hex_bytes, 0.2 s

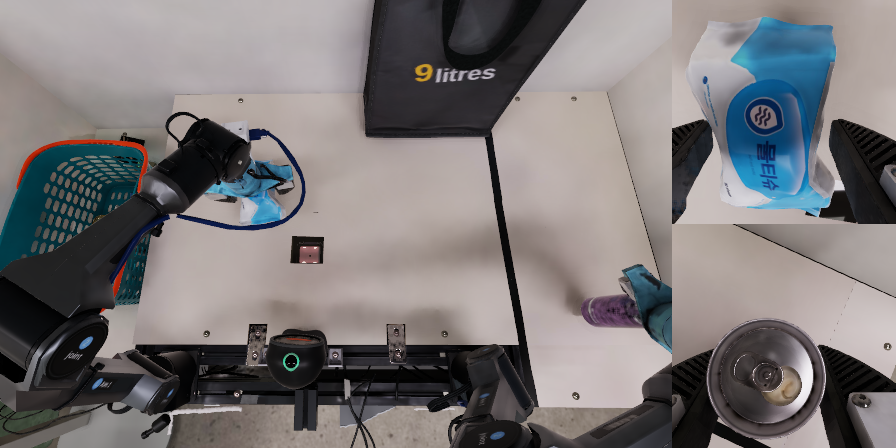R 489 530 17, 48 85 23, 44 -1 -90, 57. L -167 604 251, -4 99 16, 99 1 17, 84. Camera 827, -1 96 29, 100 1 0

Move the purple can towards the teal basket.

7396DF7888B57FB6D983B7EA6D77C77E77FC85639B
